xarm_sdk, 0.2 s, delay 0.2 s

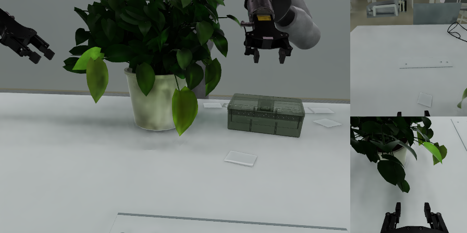R 440 -292 166, 7 78 -63, 99 -10 -1, 43. L 430 182 171, 87 -1 -50, -1 -100 1, 43. Camera 1047 41 245, -94 -7 -32, -8 100 1
right.set_servo_cartesian([439.8, -292.2, 166.2, -178.8, -51.1, 83.2])
right.set_gripper_position(519)
left.set_servo_cartesian([429.7, 182.5, 171.0, 179.4, -60.2, -0.1])
left.set_gripper_position(519)

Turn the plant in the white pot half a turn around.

right.set_servo_cartesian([440.9, -308.9, 170.5, -179.6, -52.1, 82.5])
right.set_gripper_position(526)
left.set_servo_cartesian([429.7, 182.5, 170.7, 179.4, -60.2, -0.1])
left.set_gripper_position(527)
